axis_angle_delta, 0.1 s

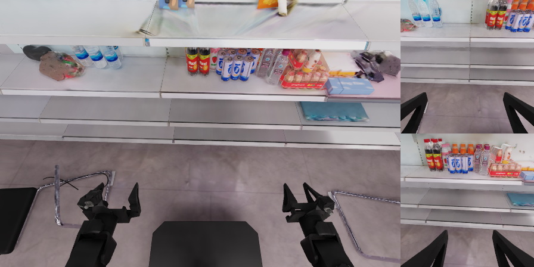R 351 -265 166, 97 3 -25, 3 -100 0, 58. L 347 265 187, 94 1 -35, 1 -100 -1, 99. Base. Camera 218 23 717, 51 0 -86, 0 -100 0

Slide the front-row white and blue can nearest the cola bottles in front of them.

right rotation: -0.39 -0.91 0.17 0.1; gripper: 5.9
left position: 0.0 0.0 0.0; rotation: 0.67 0.72 -0.18 0.1
base: 0.9 0.4 0.0
